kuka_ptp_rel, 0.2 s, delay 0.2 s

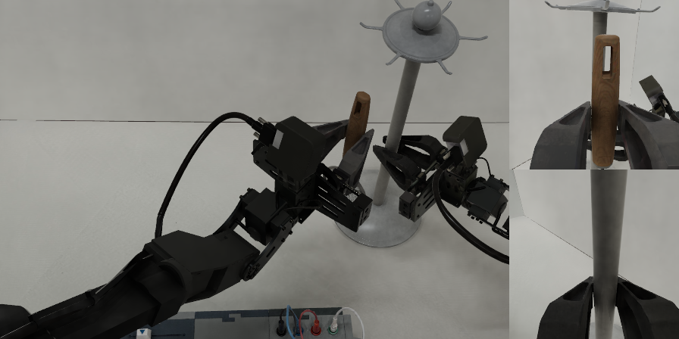R joints -4 37 15 -64 -58 33, 550 -168 160, 66 73 -18, 74 -67 0, 16. L joints -41 19 18 0 -36 -1, 460 -95 307, 77 -64 -2, -64 -77 0, 21. Camera 11 0 895, 56 3 -82, 2 -100 -2

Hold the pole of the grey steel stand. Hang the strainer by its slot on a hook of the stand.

R: GRIP(0.0)
L: PTP_REL {A1 -0.09, A2 -0.20, A3 0.02, A4 -0.15, A5 0.20, A6 0.12}
L: GRIP(0.0)
